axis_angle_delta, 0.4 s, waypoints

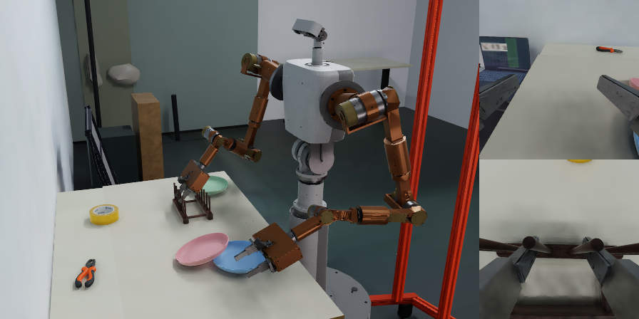R 451 -194 72, 61 0 -79, 0 -100 0, 45. L 419 471 136, 93 2 -38, 2 -100 0, 84. Camera 854 1612 906, -32 -88 -34, -94 35 0

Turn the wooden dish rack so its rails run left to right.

right position: 0.0 0.0 0.5; gripper: 5.7
left position: 0.2 -0.1 0.1; rotation: 0.59 -0.20 -0.78 2.6; gripper: 4.4
